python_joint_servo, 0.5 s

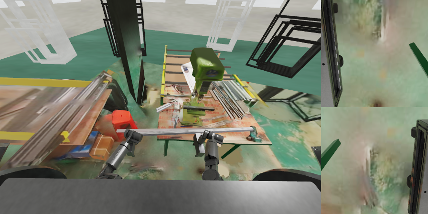R joints 117 -116 -27 -77 -46 68 65, 445 -317 114, 0 0 -100, -100 0 0, 96. L joints 64 117 -108 -56 40 81 -110, 441 229 113, 0 0 -100, 100 -1 0, 96. Torso joints 306. Base. Camera 61 1 1094, 68 0 -73, 1 -100 1
right.servo_j([2.050, -2.033, -0.471, -1.340, -0.797, 1.182, 1.126])
right.gripper.move(0.096)
left.servo_j([1.109, 2.046, -1.883, -0.979, 0.689, 1.413, -1.917])
left.gripper.move(0.096)
torso.move(0.306)
base.move(0.000, 0.000, 0.000)

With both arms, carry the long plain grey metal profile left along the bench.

base.move(0.022, 0.011, 0.003)
